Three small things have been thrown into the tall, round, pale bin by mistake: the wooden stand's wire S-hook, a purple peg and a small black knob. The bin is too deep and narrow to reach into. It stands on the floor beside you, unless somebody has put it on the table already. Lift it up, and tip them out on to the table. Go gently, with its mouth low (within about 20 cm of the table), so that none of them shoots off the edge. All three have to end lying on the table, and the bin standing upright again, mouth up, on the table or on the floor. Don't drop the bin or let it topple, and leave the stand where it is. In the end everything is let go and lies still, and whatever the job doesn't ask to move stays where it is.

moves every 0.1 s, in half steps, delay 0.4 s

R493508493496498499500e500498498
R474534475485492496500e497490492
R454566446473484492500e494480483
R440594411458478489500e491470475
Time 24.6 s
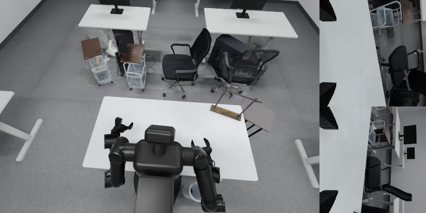C560 R586826358482528594598502518105e575757234 L425822400529556578594500465105e426780268

R435612376448474485500e488460469
R444616340439472482500e487452465
R462610309432472477500e485444464
R490592289430476473500e485438464
R517566280431480469500e486436468
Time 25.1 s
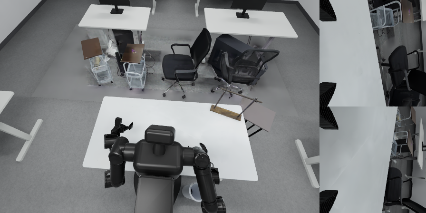C560 R576841344473550582595501531105e573752230 L425822400529556578594500465105e426780268

R543536280433482467500e486434470
R561504292439486466500e486434474
R572478317447490465500e487438480
R572462343453494468500e488444483
R563454381464496473500e490454487
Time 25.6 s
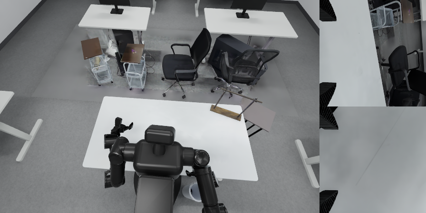C560 R574865293479593531586503550105e570739223 L425822400529556578594500465105e426780268

R549458417475498477500e493464491
R528472450484500488500e495478495
R509488481494500497500e498490498
R504496497
hold
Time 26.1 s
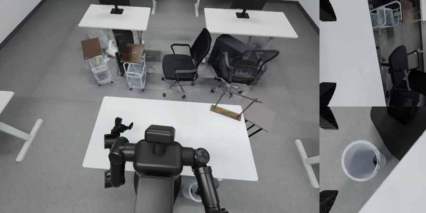C560 R592859254506599489583501555105e568726218 L425822400529556578594500465105e426780268

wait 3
R497508496e498504500
R487532492500502502500e501520504
R470564486503504504500e503542510
R455592484503504506500e506560515
R447610481501504506500e509576523
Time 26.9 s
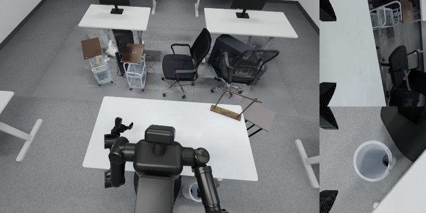C560 R594857250510598485583501555105e567725218 L425822400529556578594500465105e426780268

R443620481501504506500e510586531
R443620483e511588537
R453612482498498500500e512586543
R466602486498494498500e512580547
R479588491497494496500e510570547
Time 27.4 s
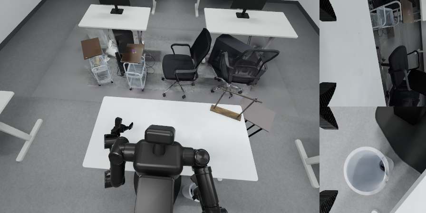C560 R586876245506599486585502552105e568736221 L425822400529556578594500465105e426780268

R493570493497494496500e510558543
R501550496497494496500e509542535
R506530497e505526522
R502514500e501512510
R502504502
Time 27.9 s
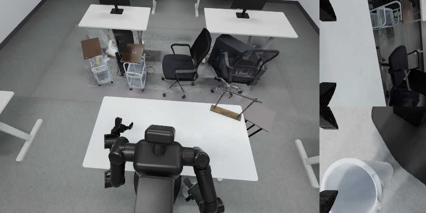C560 R577901241508598484584502554105e570754231 L425822400529556578594500465105e426780268

hold
hold
hold
R500510502502502498492
R501518504502504498492
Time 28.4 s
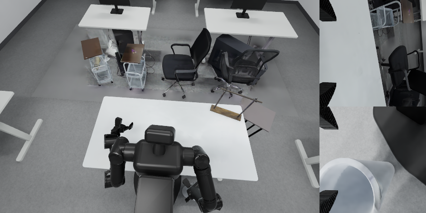C560 R577906240510598484583501555105e571760235 L425822400529556578594500465105e426780268

R499536504500506500473
R501550506500506500477
R501556506500504500465
R499552504500502500475e501544550
R500532502500500498484e509526535
R504526501500498500482
R500528500500500500487
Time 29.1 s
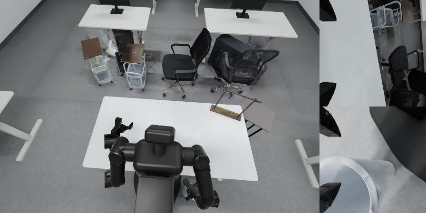C560 R577913241510598484585500552080e569765240 L425822400529556578594500465105e426780268

R502528500500500500490
R496524503500500500488
R502518500500500500491
R498516500500500500493
R500516500
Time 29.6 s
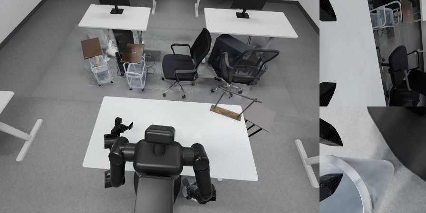C560 R578922241510598484585500552051e569773249 L425822400529556578594500465105e426780268

R498512500e503512524
R498510502500500500460e505512524
R502512500500498500460
R500508500500500500469
R500504502500500500481
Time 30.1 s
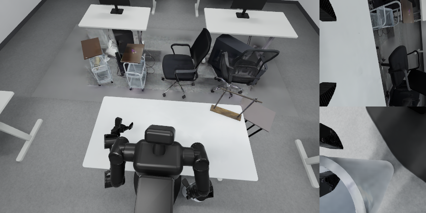C560 R577926241510598484586500551041e567777255 L425822400529556578594500465105e426780268

R498502502500500500481
R496500503500500500481
R496500503
R496502503
R496502503
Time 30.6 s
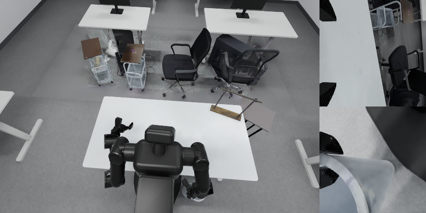C560 R578928241510598484586499552020e567779258 L425822400529556578594500465105e426780268

R496502503
R496500503
R496500503
R496502503
R496502503
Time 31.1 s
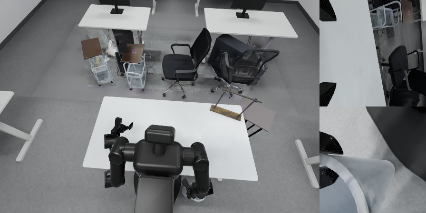C560 R578928241510598484586499552020e567779258 L425822400529556578594500465105e426780268

R497502504
R497500504
R495494505
R493486505500500502490
R495468505
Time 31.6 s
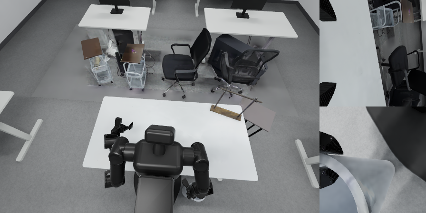C560 R578928241510598484586499552020e568779258 L425822400529556578594500465105e426780268

R502452498
R510426487498502500490
R514408484
R523396479500506500490
R531394476500510500490
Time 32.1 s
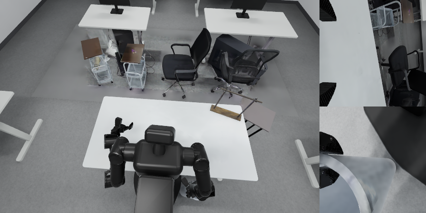C560 R576924243509598484586500552020e570774252 L425822400529556578594500465105e426780268

R538394469500512498490e549404447
R542396466500512498490
R546396468498510500490
R546396468498512500490
R548402469498510502490
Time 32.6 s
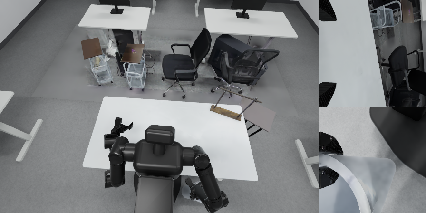C560 R580901239507598483589501546020e581755235 L425822400529556578594500465105e426780268

R551406471496508503490
R539430479496504503490
R530454486
R513478494
R506492497
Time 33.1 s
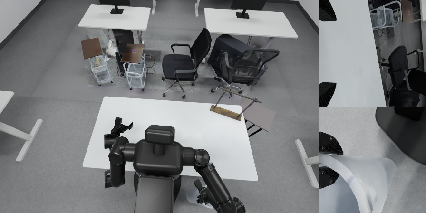C560 R590877232503598482593504537020e590732228 L425822400529556578594500465105e426780268

R504498499
hold
R504498499
hold
hold
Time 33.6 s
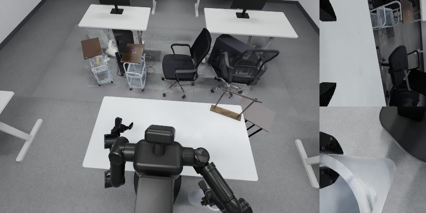C560 R595869230502598480593505536020e593722227 L425822400529556578594500465105e426780268

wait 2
R508488497499502504490
R515476494
R533458490497498508490
R545446488494496515490
R555444487491492519490
R561450490491488521490
R566458493489484524490
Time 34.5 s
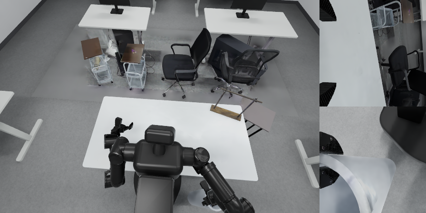C560 R597866229499598480593508535020e595719228 L425822400529556578594500465105e426780268

R568462495485482526490
R568468499483480526490
R569472503483478526490
R567474505481478527490
R567476505479476525490
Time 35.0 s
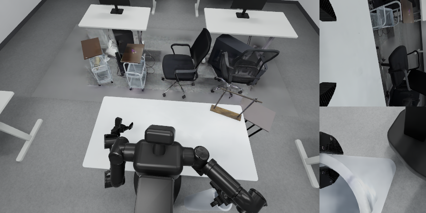C560 R609854228481594471586530542020e607709237 L425822400529556578594500465105e426780268

R568476507479476525490
R564478514481476525490
R562476514479476523490
R560474514477476521490
R555472519476474519490
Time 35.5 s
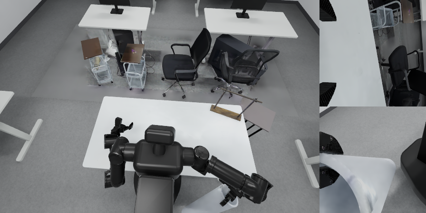C560 R624847230467581452566556550020e619712254 L425822400529556578594500465105e426780268

R553470521476472517490
R548468526474470518490
R548464528474470516490
R541466537476470515490
R532476554480472513490
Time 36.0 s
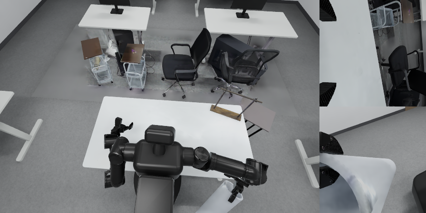C560 R639841236466565432542575550020e627721272 L425822400529556578594500465105e426780268

R526478559481470511490
R528474555479470511490
R524470555477468509490
R524472555479468507490e496530527
R524470559478468505490
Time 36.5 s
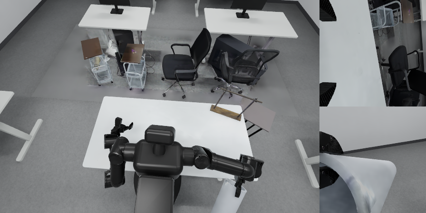C560 R649833244481544412519589541021e626730278 L425822400529556578594500465105e426780268

R526470559476466505490
R530470560476464503490
R535466562476462501490
R544460571473456498490e500490589
R551456580473452496490e497490597
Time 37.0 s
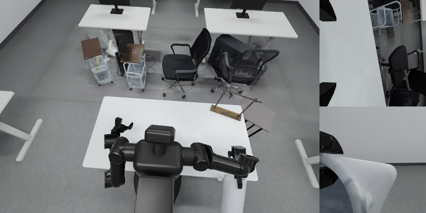C560 R656827258504527404504596527021e625737284 L425822400529556578594500465105e426780268

R556454589473446494490e491490600
R563452596473442492490e487490601
R570450604472438488490e485492597
R573450605474438485490e482494589
R566454600478442487490e480496575
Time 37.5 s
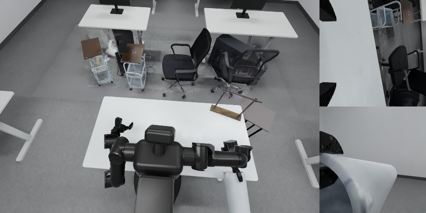C560 R659824269526516405497599515021e625738298 L425822400529556578594500465105e426780268

R547466582482454488490
R531478562485462490490
R533478564487462490490
R531476564486462488490
R527476565486462486490
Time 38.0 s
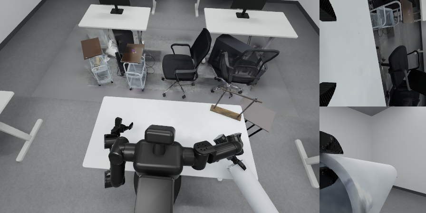C560 R671818290564499424500600499021e621738315 L425822400529556578594500465105e426780268

R525476563486462486490
R522476560488464483490
R517478550490470483490
R514478546490472483490
R509476537489478481490
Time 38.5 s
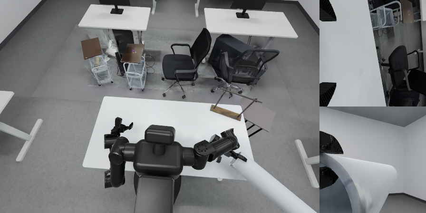C560 R678816306585488449509599491021e617740323 L425822400529556578594500465105e426780268

R506478531489482481490
R505478524492488483490
R502480518492490483490
R500480512494494485490
R502482512494494487490
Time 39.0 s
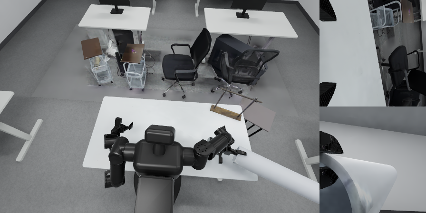C560 R680814318593477471521597488022e611744330 L425822400529556578594500465105e426780268

R501482510494496489490
R501482508494498489490
R499482508496498488490
R499482508496496488490
R499482508494496489490
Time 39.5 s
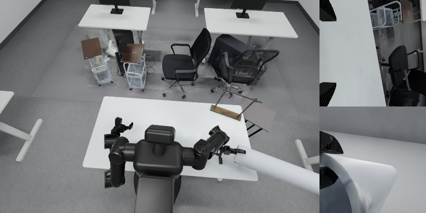C560 R680813321592468478529595486022e605749333 L425822400529556578594500465105e426780268

R499482508494498489490
R499484508496498488490
R499484508496498488490
R499484508494498487490
R499482508494498487490
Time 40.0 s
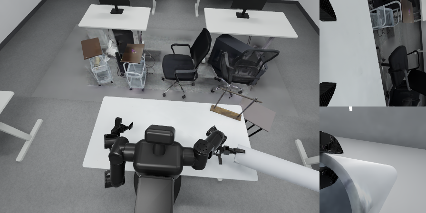C560 R679813321591464479534593484022e602752334 L425822400529556578594500465105e426780268

R497484508496498488490
R497484508496498488490
R497484508494498489490
R497484508494498489490
R497484510494498489490
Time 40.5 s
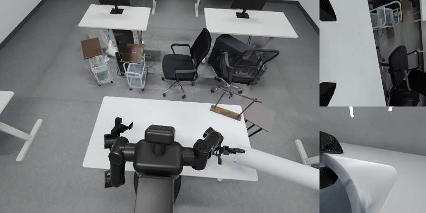C560 R678813322589458480539590482022e598757334 L425822400529556578594500465105e426780268

R495484511494498489490
R497484510496498488490
R497486510496496488490
R499486510497496492490
R501486508497498494490
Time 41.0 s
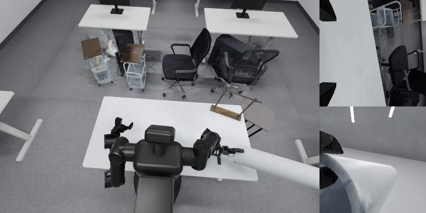C560 R676812322586453481543588479022e594761333 L425822400529556578594500465105e426780268

R501486506
R501488506
R501488506
R501490504
R500494502
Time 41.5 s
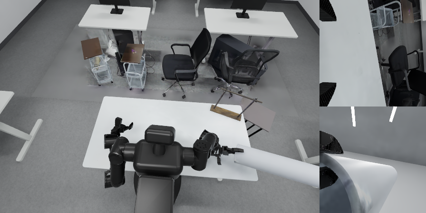C560 R676812323585450482546586478022e592763332 L425822400529556578594500465105e426780268

hold
hold
hold
R506494501500498498490
R514490500497498496490
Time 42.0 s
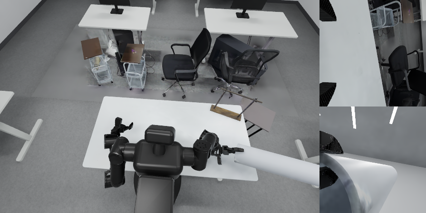C560 R676811324584449483548585478022e593763332 L425822400529556578594500465105e426780268

R524484501497496494490
R532482500497494492490
R536480499497494492490
R536480497497494494490e522506469
R534482497497494494490e522504467
R531484492499498494490
R519490493
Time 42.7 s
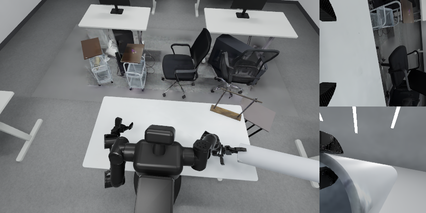C560 R681807324582444486552582478022e594765329 L425822400529556578594500465105e426780268

R516494500500498498490
R510498501e504506483
hold
R501504494
R501504496
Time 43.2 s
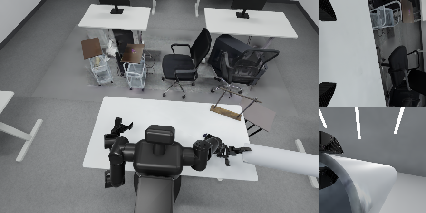C560 R688803324579440490557579478022e597766322 L425822400529556578594500465105e426780268

hold
hold
hold
hold
hold
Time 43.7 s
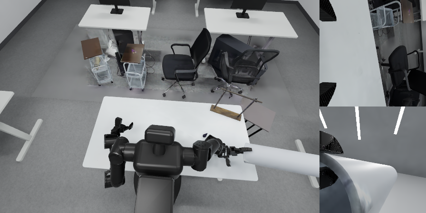C560 R689802323579440491558579478022e597767320 L425822400529556578594500465105e426780268

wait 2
R506498501501500504490
R512498502503502506490
R533494504506506513490
R547494506509508521490
R562490510512510527490
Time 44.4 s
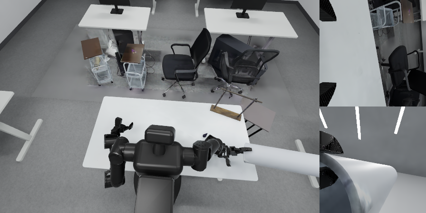C560 R689803324580440491557579479022e598766321 L425822400529556578594500465105e426780268

R568490513514510530490e551426519
R568490513516512532490e554422509
R567492505521514534490
R560490510521512536490
R558476523518508532490
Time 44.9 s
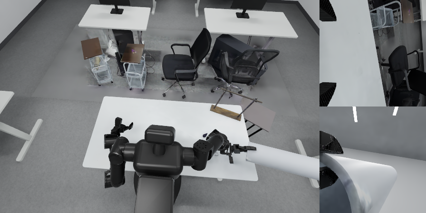C560 R699803326588456484541589481022e604755327 L425822400529556578594500465105e426780268

R546460528518508532490
R537448533520506532490
R522428545523502533490e552380449
R511416555523500533490e547388429
R496410561525500533490
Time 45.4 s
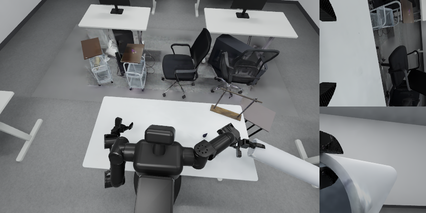C560 R715801329595488471510599493022e616736328 L425822400529556578594500465105e426780268

R486406573525496533490
R486396575522494527490
R482398573519494524490
R479400571517492522490e501462480
R479398571517492522490e497460492
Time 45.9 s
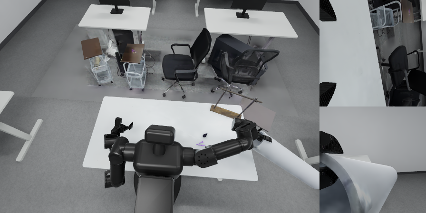C560 R719783338593521470480598507022e625711317 L425822400529556578594500465105e426780268

R475400570517492522490
R475398570515492520490
R479394567514492516490
R477400566515492518490
R474404562513492520490
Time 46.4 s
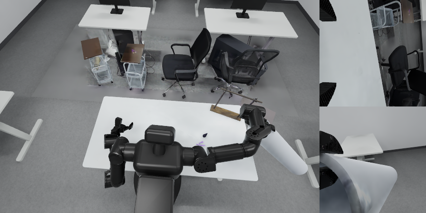C560 R713762353586546479457588518022e626699310 L425822400529556578594500465105e426780268

R474404560511494519490e450424545
R471408554511494519490e446430546
R472412550511494519490
R473420542511496521490
R467432543511494525490
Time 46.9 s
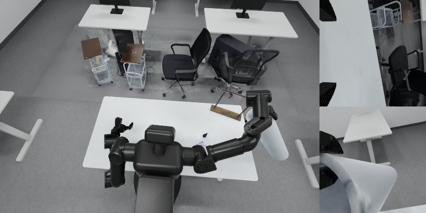C560 R706742367574566489437574524022e619684317 L425822400529556578594500465105e426780268

R462448533512494529490
R461460525512496531490
R459480512510498533490
R458494506510500533490
R457508498510500533490e517514492
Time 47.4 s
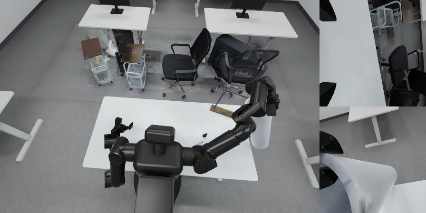C560 R697725378556583500420554527022e608673328 L425822400529556578594500465105e426780268

R459512497512500529490e523510479
R465514507511498525490
R463510511509496521490
R470506504508498517490e510498485
R472506502506498515490
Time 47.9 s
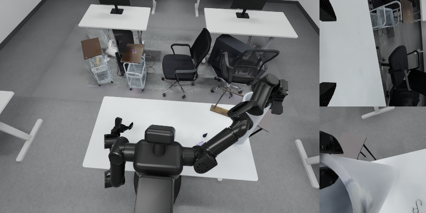C560 R687724378530595508409526531021e607676332 L425822400529556578594500465105e426780268

R473504508506496515490
R475502507506496513490
R484502504505498507490
R482500504505498507490
R475500507506498511490
